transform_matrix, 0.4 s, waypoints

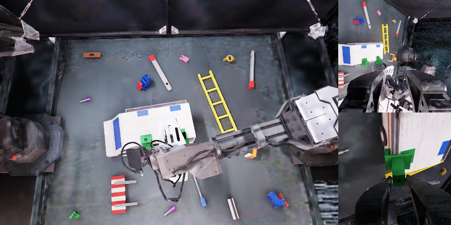R -40 -20 155, 38 -18 -91, 92 16 36, 18. L 69 250 475, 26 -71 -66, 16 -64 75, 27. Camera -188 29 822, 34 -2 -94, -3 -100 1
right matrix: -0.082 0.920 0.382 -0.040 0.970 0.162 -0.182 -0.020 -0.230 0.356 -0.906 0.155; gripper: 0.018
left matrix: 0.951 0.163 0.262 0.069 0.303 -0.639 -0.707 0.250 0.052 0.752 -0.657 0.475; gripper: 0.027

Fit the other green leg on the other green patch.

right matrix: -0.071 0.933 0.354 -0.021 0.968 0.150 -0.201 -0.017 -0.241 0.328 -0.913 0.154; gripper: 0.000
left matrix: 0.951 0.162 0.262 0.069 0.303 -0.637 -0.708 0.250 0.052 0.753 -0.655 0.475
